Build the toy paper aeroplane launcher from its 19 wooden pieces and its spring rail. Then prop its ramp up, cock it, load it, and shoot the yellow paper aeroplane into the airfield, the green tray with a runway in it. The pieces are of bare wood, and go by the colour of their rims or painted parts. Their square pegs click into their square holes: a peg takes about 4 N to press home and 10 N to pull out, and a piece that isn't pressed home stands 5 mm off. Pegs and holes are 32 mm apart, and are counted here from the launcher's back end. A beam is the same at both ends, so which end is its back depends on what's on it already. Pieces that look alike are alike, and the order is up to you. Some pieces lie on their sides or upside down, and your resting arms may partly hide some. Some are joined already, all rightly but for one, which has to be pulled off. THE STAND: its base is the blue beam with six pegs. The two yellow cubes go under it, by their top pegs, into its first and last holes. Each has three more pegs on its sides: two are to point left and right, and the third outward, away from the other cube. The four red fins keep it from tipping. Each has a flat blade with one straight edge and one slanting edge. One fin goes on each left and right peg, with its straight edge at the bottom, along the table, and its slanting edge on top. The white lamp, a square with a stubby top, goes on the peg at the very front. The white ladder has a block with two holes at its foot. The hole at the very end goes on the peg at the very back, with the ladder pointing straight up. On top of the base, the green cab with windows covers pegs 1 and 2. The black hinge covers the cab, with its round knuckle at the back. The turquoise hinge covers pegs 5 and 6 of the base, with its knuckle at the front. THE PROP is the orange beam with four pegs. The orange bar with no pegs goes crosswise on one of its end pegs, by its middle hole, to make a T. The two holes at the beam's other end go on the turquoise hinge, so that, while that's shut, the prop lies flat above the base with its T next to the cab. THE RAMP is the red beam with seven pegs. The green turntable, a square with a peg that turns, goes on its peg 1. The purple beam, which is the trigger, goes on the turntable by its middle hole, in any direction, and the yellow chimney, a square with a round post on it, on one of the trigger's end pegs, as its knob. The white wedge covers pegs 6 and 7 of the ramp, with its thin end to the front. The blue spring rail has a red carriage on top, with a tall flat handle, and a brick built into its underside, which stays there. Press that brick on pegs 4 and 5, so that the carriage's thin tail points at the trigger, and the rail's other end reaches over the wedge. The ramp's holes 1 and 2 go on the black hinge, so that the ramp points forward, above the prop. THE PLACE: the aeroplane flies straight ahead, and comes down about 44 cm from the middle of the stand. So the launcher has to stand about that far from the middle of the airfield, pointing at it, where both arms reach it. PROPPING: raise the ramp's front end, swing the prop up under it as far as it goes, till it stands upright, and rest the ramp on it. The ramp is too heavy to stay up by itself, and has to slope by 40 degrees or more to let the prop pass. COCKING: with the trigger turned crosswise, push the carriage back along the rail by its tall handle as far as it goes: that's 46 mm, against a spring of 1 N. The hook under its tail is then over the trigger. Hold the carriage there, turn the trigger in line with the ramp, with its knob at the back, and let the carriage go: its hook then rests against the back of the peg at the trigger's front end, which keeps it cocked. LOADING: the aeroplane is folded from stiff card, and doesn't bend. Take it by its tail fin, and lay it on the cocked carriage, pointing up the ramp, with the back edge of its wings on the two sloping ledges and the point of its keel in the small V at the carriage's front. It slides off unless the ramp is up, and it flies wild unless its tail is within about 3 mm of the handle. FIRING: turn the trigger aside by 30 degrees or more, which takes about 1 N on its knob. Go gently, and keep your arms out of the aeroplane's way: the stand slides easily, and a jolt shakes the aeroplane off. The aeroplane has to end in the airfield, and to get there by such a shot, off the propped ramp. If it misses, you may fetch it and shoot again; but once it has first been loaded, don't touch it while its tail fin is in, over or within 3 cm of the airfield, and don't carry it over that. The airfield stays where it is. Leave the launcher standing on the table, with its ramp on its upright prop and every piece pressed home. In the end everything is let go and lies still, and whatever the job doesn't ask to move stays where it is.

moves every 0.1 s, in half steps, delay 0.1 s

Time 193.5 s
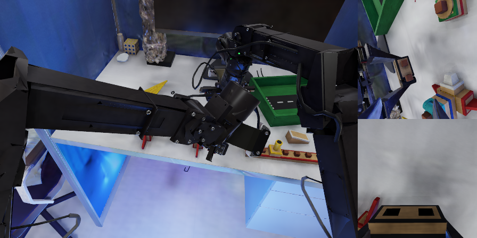C544 R535619379489599510598510517063 L533603348536561571469579448052

R515480444483518505490 L534498465523490485500
R517478440481520505490 L534502461522490487500
R518476438481522505490 L533502481514494488500
R517478432479522503490 L519500509510492489500
R513478439481518503490 L511500518507492491500
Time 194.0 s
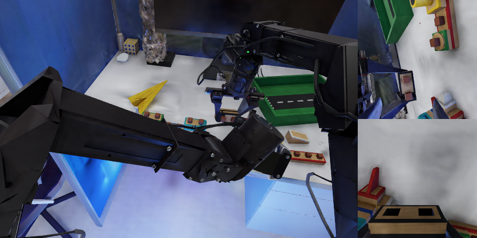C544 R538615366486599499599514502063 L542605340538550578474587457052

R512480449483516503490 L506494515507492493500
R511484455486516502490 L502490510505494495500
R510486459488514502490 L501490504505496497500
R509488465490512500490 L501492504505496497500
R508488473492508501490 L501492504505496497500
